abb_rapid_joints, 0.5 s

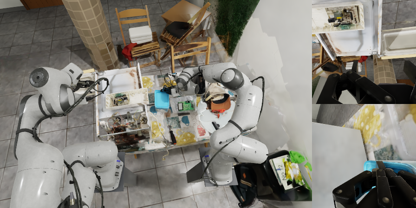R joints -22 68 47 -100 119 173 70, 595 -37 128, 40 70 -60, -13 -60 -79, 0. L joints 4 -63 8 -160 2 127 6, 352 407 593, 49 -2 -87, -1 100 -3, 88. Camera -174 32 1330, 47 -1 -88, -5 -100 -2
T_ROB_R: MoveAbsJ [-21.8,68.0,47.1,-100.4,119.4,172.8,70.3], vmax, fine, tool0;
T_ROB_R: g_MoveTo 0.2;
T_ROB_L: MoveAbsJ [3.6,-62.8,8.3,-160.3,2.1,127.0,5.8], vmax, fine, tool0;
T_ROB_L: g_MoveTo 88.2;

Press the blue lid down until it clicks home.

T_ROB_R: MoveAbsJ [-22.5,66.0,48.4,-101.5,120.1,173.6,70.8], vmax, fine, tool0;
T_ROB_R: g_MoveTo 0.0;
T_ROB_L: g_MoveTo 88.8;
